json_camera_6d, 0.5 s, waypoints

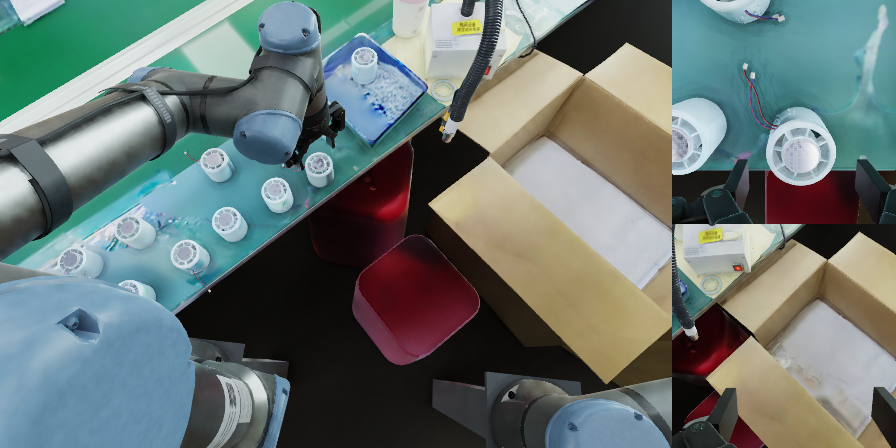R 422 -146 387, 11 -15 98, 99 8 -10, 87. L -41 -138 767, 6 34 94, 78 -60 17, 72. Camera 763, -6 -34 -94
{"right": {"position": [0.422, -0.146, 0.387], "rotation": [0.066, -0.985, -0.159, 0.991, 0.083, -0.101], "gripper": 0.087}, "left": {"position": [-0.041, -0.138, 0.767], "rotation": [-0.618, -0.726, 0.301, 0.785, -0.596, 0.170], "gripper": 0.072}}

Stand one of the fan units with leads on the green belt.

{"right": {"position": [0.422, -0.146, 0.387], "rotation": [0.066, -0.985, -0.159, 0.991, 0.083, -0.101], "gripper": 0.087}, "left": {"position": [-0.036, -0.122, 0.817], "rotation": [-0.616, -0.727, 0.302, 0.785, -0.595, 0.170], "gripper": 0.072}}
